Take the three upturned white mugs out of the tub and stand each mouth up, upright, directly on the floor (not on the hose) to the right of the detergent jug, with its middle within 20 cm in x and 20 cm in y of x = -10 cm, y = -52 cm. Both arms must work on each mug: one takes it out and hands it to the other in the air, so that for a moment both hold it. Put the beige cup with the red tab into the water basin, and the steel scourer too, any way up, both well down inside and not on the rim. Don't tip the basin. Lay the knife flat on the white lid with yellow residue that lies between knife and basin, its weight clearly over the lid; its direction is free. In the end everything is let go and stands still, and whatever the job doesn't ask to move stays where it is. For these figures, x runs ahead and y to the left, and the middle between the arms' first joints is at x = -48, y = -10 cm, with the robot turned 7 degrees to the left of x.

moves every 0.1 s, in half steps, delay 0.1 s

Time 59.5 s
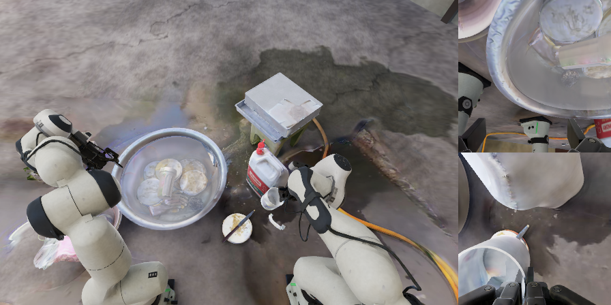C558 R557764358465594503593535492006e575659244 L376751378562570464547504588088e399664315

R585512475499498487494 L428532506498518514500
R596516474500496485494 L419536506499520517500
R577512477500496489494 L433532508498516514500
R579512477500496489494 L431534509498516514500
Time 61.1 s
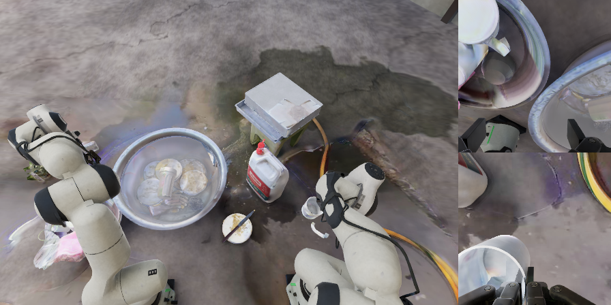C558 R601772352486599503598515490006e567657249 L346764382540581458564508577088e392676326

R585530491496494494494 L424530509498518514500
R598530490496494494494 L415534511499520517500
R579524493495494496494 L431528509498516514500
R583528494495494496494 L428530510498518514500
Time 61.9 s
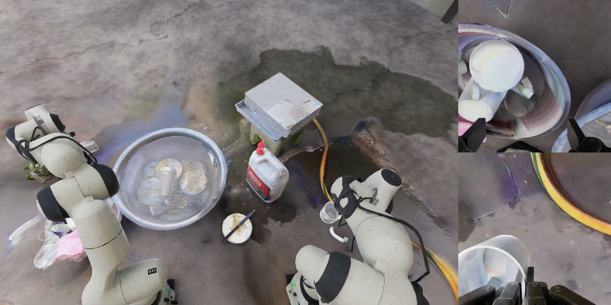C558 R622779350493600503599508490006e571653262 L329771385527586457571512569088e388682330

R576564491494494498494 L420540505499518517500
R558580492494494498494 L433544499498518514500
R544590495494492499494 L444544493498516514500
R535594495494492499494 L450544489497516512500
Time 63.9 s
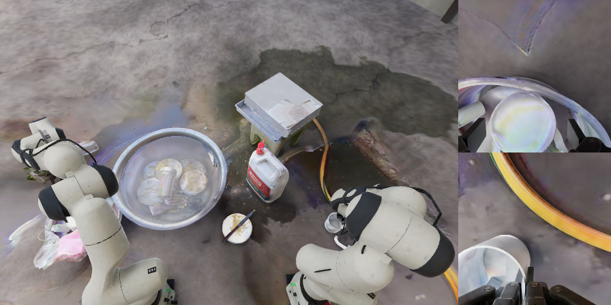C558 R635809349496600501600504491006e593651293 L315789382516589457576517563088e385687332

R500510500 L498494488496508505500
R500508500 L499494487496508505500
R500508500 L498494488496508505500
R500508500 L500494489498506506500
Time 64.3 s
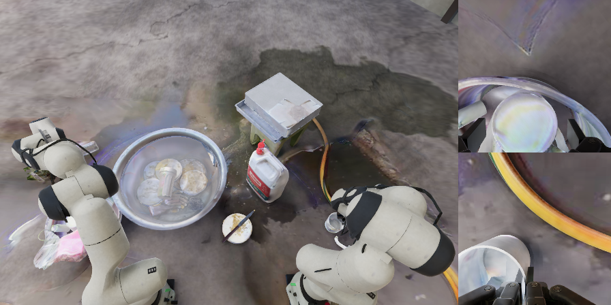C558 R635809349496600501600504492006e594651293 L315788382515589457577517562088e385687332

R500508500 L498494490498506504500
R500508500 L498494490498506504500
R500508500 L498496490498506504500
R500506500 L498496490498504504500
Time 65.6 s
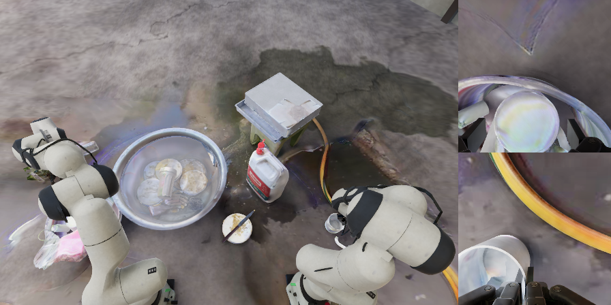C558 R635810349495600501600505493006e595651294 L315788381513589456577519561088e386686332

L500498496
hold
hold
hold
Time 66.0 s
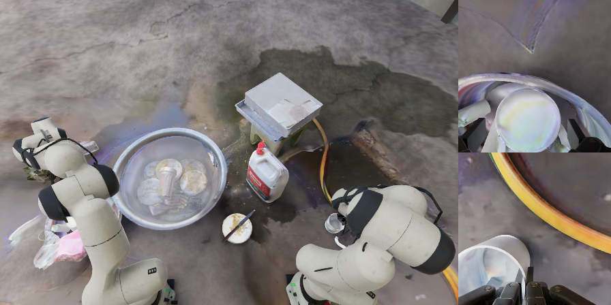C558 R635810349495600501600505493005e595651294 L315788380512589456578519560088e387685332

hold
hold
R497500501500500500531
R497500501500500500531
R497500501500500500531
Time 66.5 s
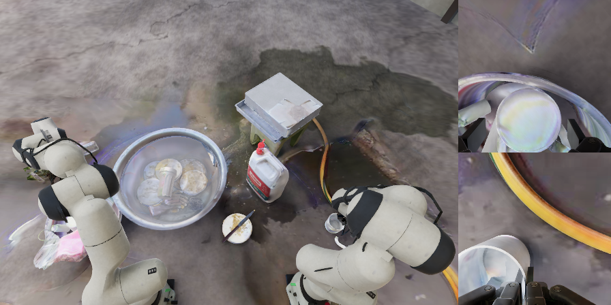C558 R635810349495600500600505493017e595651294 L315788380512589456578519560088e387685332

R500500500500500500519
R503496499500502500507
R504494500
R504492500
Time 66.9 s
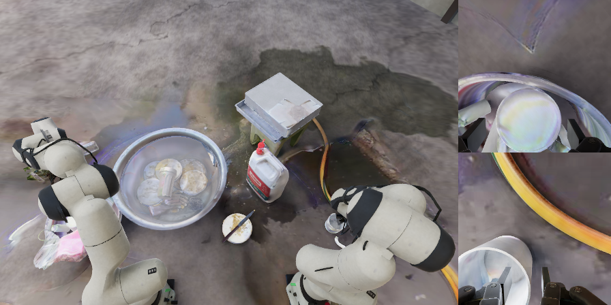C558 R635811349495600500600505493036e595652295 L315788380512589456578519560088e387685332

R503492499
R503492497
R502492496
R502492496
R502492496
R502472496 L506518487
R502454496 L510532476
R502454496 L511532474
R501440494 L517534470
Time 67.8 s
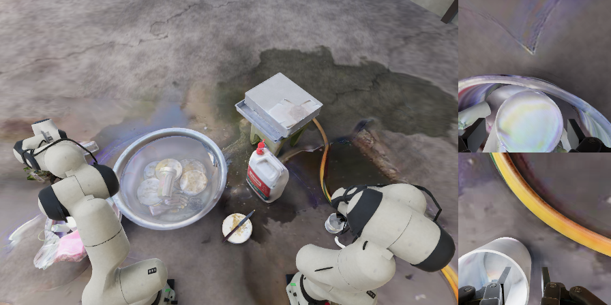C558 R635809350495600500600505493036e595651294 L315791379512589456578519560088e387685332

R499434491 L518528473
R499432487 L519522476
R500442485 L518510479
R501448483 L517506481
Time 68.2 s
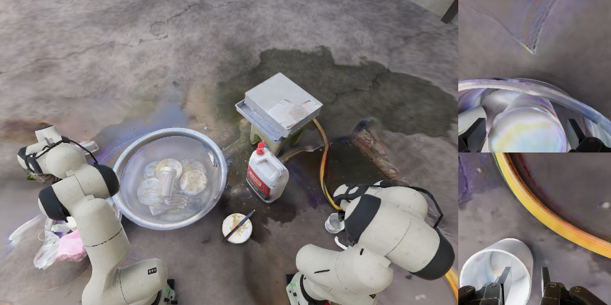C558 R635805351494600501600506493036e592651290 L316796376512589455578520560088e387685332

R502454481 L516502483
R501456478 L515502485
R501458477 L516504483
R503456477 L515504485
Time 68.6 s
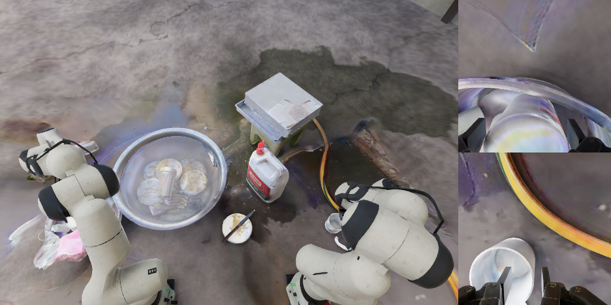C558 R635801352493600502600507493036e589650287 L316798374512589455578520560088e387684331

R505456478 L516506483
R506460476 L514502487
R506466476495502496500 L513498490
R508472477495502496500 L512492492
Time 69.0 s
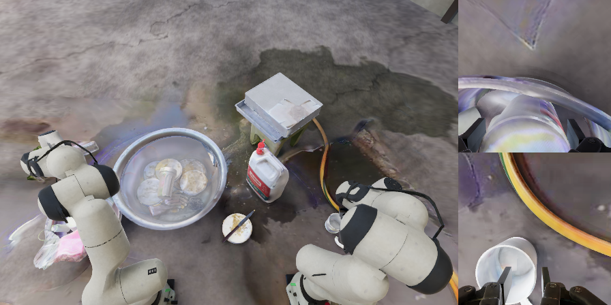C558 R634798352493600502600507493036e588650284 L317800373512589455578520560088e387684331

R508476475496502494500 L511490496
R508476477496502494500 L511488496
R508476477496502494500 L509490495
R508476477496502494500 L509490495
R508476477496502494500 L509490495
R508476477496502494500 L509490495
R508476477496502494500 L509490495
R508478477496502494500 L509490495
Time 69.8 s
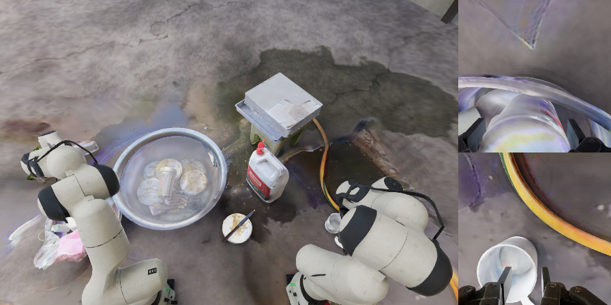C558 R634798351493600501600507493036e587650283 L317800372512589455578519560088e388683331

R509478480 L509492495
R506482485 L508494497
R503486488 L505498498
R501490487
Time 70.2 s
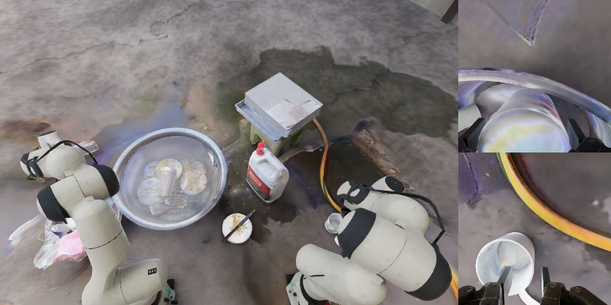C558 R635796350494600500600506492036e586649282 L318799372512589456578519560088e388682330

R500492489
R500492489
R500492489
R500492489
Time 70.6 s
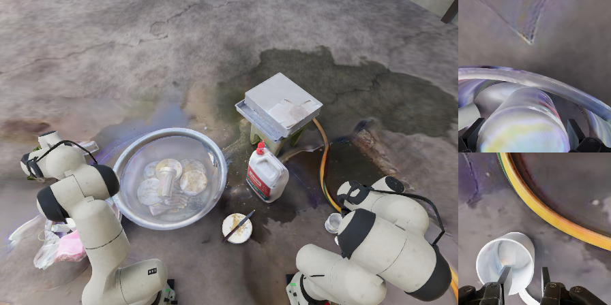C558 R635796350494600500599506492036e586649281 L319799372512589456578519560088e388682330

R500492489
R499492491
R501494494
R499496497
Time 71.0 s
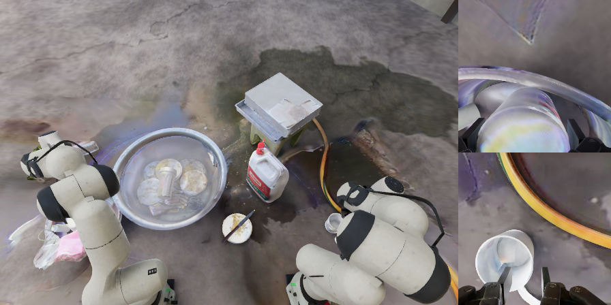C558 R635795349495600500600505492036e585649280 L319799372512589456578519560088e388682330

hold
hold
hold
hold
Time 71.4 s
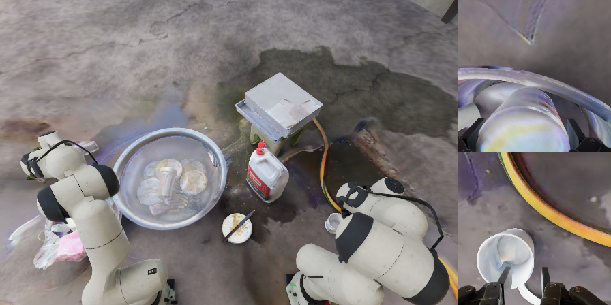C558 R635795349496600500600504492036e584649279 L319799372512589456578519560088e388682330

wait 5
L497500501498500499460
L497500501498500499460
L499500502498500499460
L500500500498500499460
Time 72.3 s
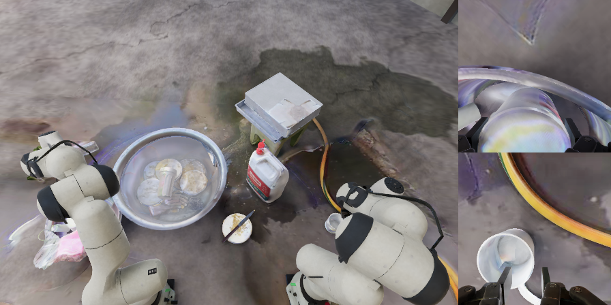C558 R635795349496600500600504492036e584649279 L319799372512589456578519560083e388682330

L500500500498500499460
L500500500498500499460
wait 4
R479472504499500506500 L496476509
R456442507502500512500 L492452518
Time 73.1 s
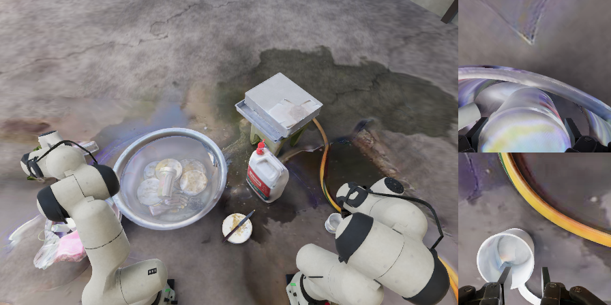C558 R635795348495600500600505492036e583649278 L319799372512589455578519560083e388681330

R430430511502500516500 L489434521
R408424517507500518500 L489426519
R391426521511502520500 L493424512
R410446516511502516500 L498444506
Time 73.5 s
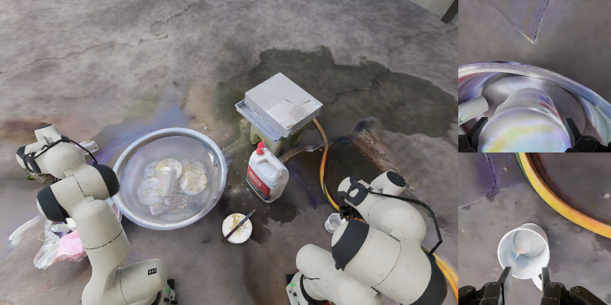C558 R627787349488599496599512492036e580650274 L317790375512588454578520559083e388681330

R409452513511502516500 L504442500
R402456510512502518500 L510436498
R389454509510502522500 L515426496502498496490
R409462509510502517500 L512440497
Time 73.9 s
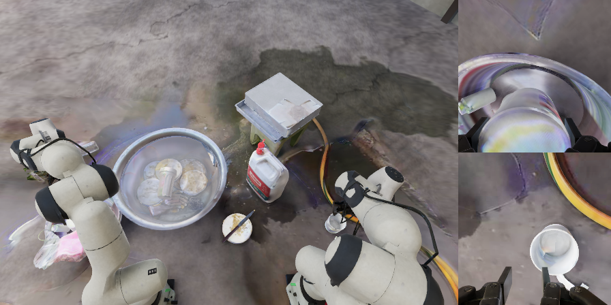C558 R618782351482598497598518492036e577651268 L317783375512588454578520560083e389680328

R407460508512502518500 L523442497501496494490
R400456509512502518500 L533446495499496491490
R389452511512502523500 L542444494498494488490
R409460509512502518500 L536458498500494489490
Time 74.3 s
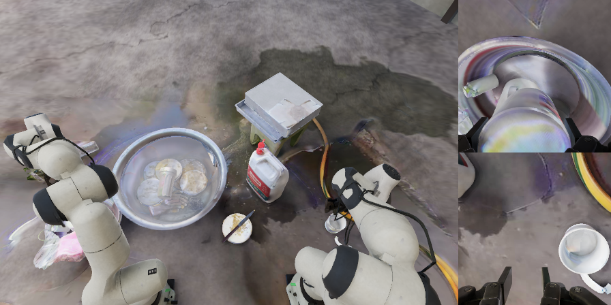C558 R608778352474597497596525492036e575652263 L320774374515587453577519561083e390677327

R407458508512502518505 L548462501502492486490
R401456508511502520505 L562466503502488481490
R388452508512502523505 L578466505501486477490
R407460508512500518500 L567476511504488480490
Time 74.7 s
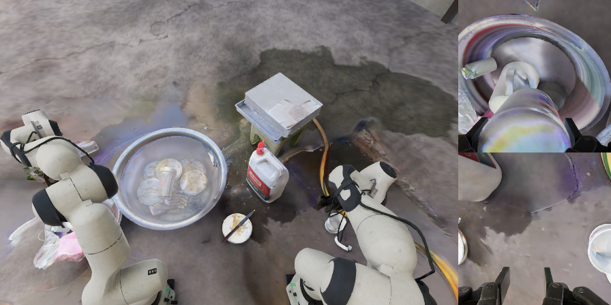C558 R596772353466594498594534491041e573653258 L326768372522584450576518563083e390676326

R407460508512502518500 L573478512505486478490
R401458508513502521500 L582476511507484475490
R388454508511502524500 L596474509504480469490
R408462506512502518500 L576478511506484476490
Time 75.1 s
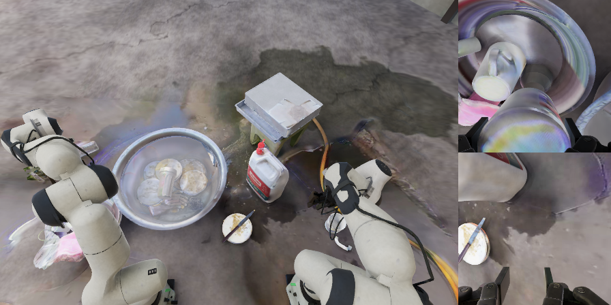C558 R585768354459591499591541492041e573655254 L335765372532580449573513567083e390676325

R406460505511502520500 L576476511506484476490
R402458506510502522500 L583476510507482475490
R388454506511502524500 L596472509504480469490
R411462505511502520500 L577478509507482475490
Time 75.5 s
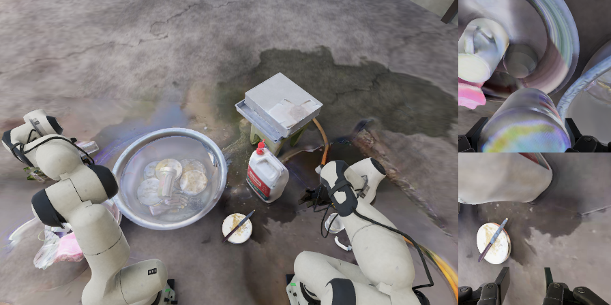C558 R576764355454589499588546492041e574655251 L343762371541576450570509570083e391675325

R409460504511502520500 L578478505507482475490
R403458504512502523500 L585476504506480472490
R389454505510502526500 L600470501504478469490
R410462501510502522500 L582476502507482475490
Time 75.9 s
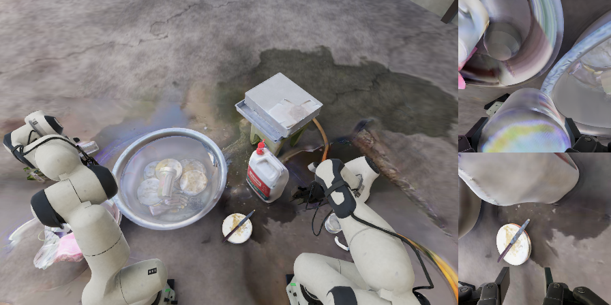C558 R565761357447585500585553492041e575656249 L352760371551570451566504575083e391675324

R409462500508502521505 L584474503507482475490
R406460501509504524505 L591470502506480472490
R393454502510504526500 L601466502504476469490
R415462500510502522500 L582472502504480476490
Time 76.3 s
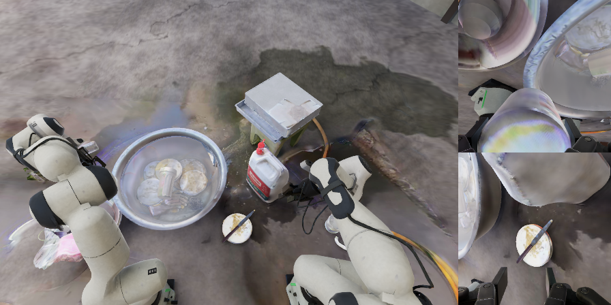C558 R553757358441580501580559493046e576657247 L362757371561564453562500579083e391673323

R413462500510502522500 L582472502505480474490
R410460503510504522500e510516467 L588468503506478472490
R397458506510506526500e513514471 L599464503504476469490
R420466503509504519500 L580470502504480476490
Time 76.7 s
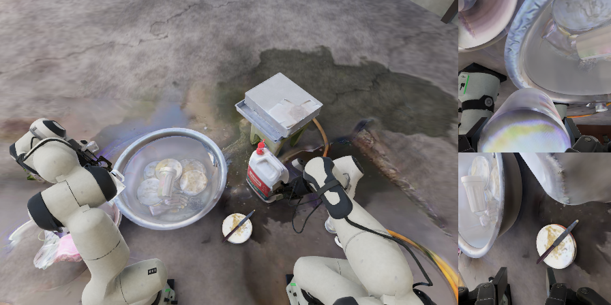C558 R542753358434575501575566493046e578657247 L372754370570556456556496583083e392671321

R420466505509504519500 L582468501504480476490
R415464509510506522500 L588466503503478473490
R400460514509506524500 L601462504502476470490
R424470511509506519500 L581468504504480476490
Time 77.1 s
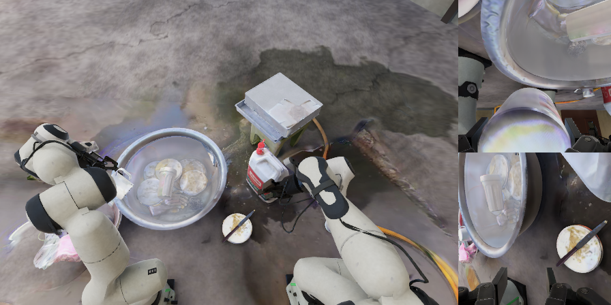C558 R530750359428569502569572494046e579657247 L382752370578548459550493586083e393669319

R422472510507506520500 L582466501504478476490
R418472515506506522500 L586462502503476473490
R403470517507506525500 L597458502502474470490
R426480516507504520500 L580464502503478477490
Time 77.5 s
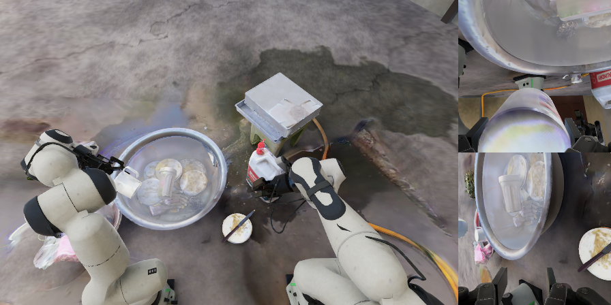C558 R519746359423563503563577495046e580657247 L391749369585539464543490590083e395667317

R423480517507502520505 L582464502503478477490
R416476523508504523505 L587460505502478475490
R404472526509504525505 L598458505501474472490
R425480522507502518500 L579464503502478479490
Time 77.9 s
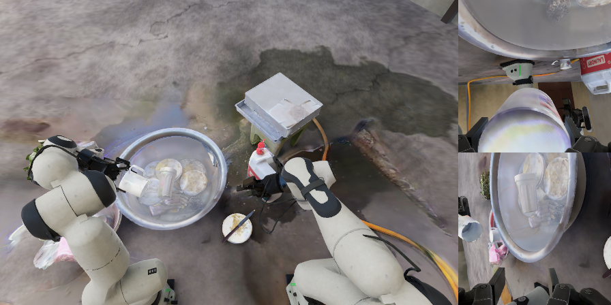C558 R506743360417556505555583494051e582655250 L402745369591528470535488593083e396664313

R423482521507502518500 L582464502501478478490
R417478525508502523500 L585462506501476477490
R406476527509504525500 L595460508500474474490
R427484523507504518500 L577468507502478479490
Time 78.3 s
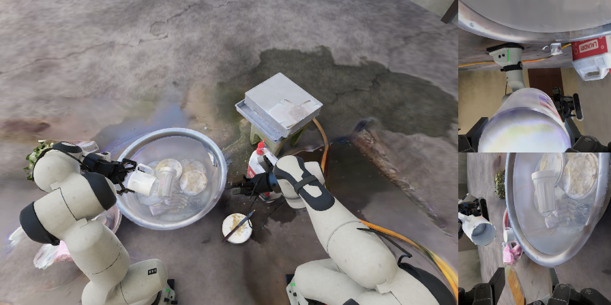C558 R495740360412548504548588495051e581653255 L412742368595517475528487595083e398662311

R424484524507504518500 L578468505502476481490
R419480526508504521500 L581464509501474478490
R408476528509504524500 L592460509499470476490
R431484525507504518500 L575468508501476483490
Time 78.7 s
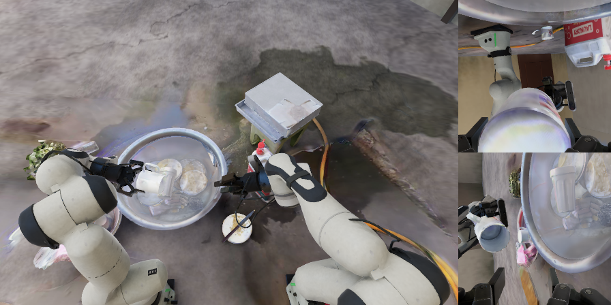C558 R485738361409542504541591495051e580652261 L421739367598508479522487597083e400660308

R428486526505506518500 L577468507499474482490
R423484528507506518500 L579464508500474480490
R415482526507506520500 L583462510498472480490
R429486524506506516500 L570470508498476484490
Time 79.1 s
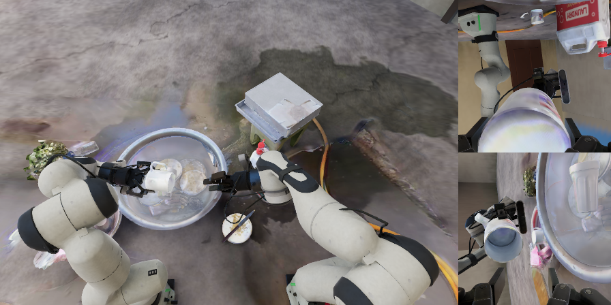C558 R474735362406533504533594496051e579651268 L431736367599497485514487598083e402658305

R438500523506506511500 L564472508499478491490
R448508525506508507500 L555474508502482496490
R453512523507508503500 L550472511503484499490
R458512521506508502500 L545472511503486499490
